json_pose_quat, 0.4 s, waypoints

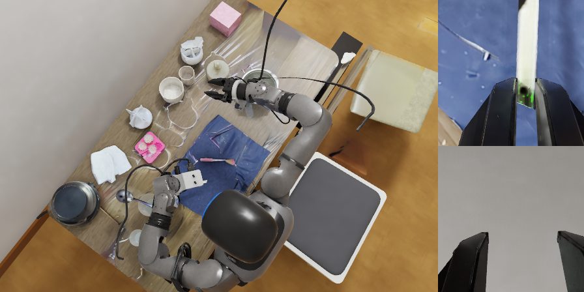R 324 -291 228, 88 25 -41, -27 96 1, 32. L 237 -19 68, -15 -26 -96, -75 65 -6, 8. Camera 56 49 1202, 14 -20 -97, -82 -57 0
{"right": {"position": [0.324, -0.291, 0.228], "rotation": [0.536, -0.111, 0.834, 0.077], "gripper": 0.032}, "left": {"position": [0.237, -0.019, 0.068], "rotation": [0.120, 0.406, -0.902, 0.088], "gripper": 0.008}}

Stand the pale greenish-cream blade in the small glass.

{"right": {"position": [0.324, -0.291, 0.229]}, "left": {"position": [0.262, 0.110, 0.133], "rotation": [-0.090, 0.274, -0.957, 0.023], "gripper": 0.000}}
